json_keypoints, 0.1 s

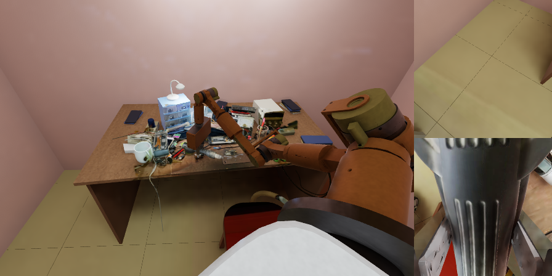R 650 -487 107, 0 -1 -100, 40 -92 1, 30. L 685 438 27, 79 -3 -61, -3 -100 1, 84. Base. Head -40 38. Camera 58 -36 751, 61 -51 -61, -64 -77 0
{"right": {"points": [649.9, -486.5, 227.3, 639.9, -464.4, 107.1, 659.9, -510.4, 107.5]}, "left": {"points": [589.7, 442.1, 100.3, 683.0, 386.4, 27.5, 686.0, 490.3, 26.1]}, "base": [0.0, 0.0, 0.000], "head": [-0.696, 0.659]}

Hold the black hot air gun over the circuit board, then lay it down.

{"right": {"points": [646.1, -499.3, 230.0, 640.1, -478.6, 109.8, 652.1, -521.8, 110.1]}, "left": {"points": [589.7, 441.9, 100.3, 683.1, 386.3, 27.5, 686.1, 490.2, 26.2]}, "head": [-0.696, 0.658]}
